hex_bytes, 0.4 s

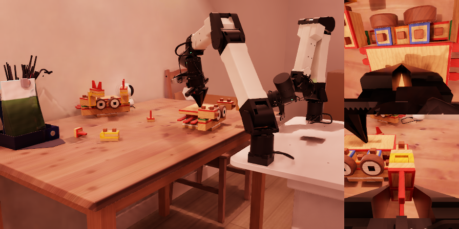R 300 252 1326, -82 35 44, 48 0 88, 31. L 113 242 1316, 17 96 21, -54 27 -80, 0. Camera 334, 0 21 98, 100 0 0

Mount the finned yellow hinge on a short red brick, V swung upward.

80B7FF81A7F78057FFC908077FE8017FF802800FE7
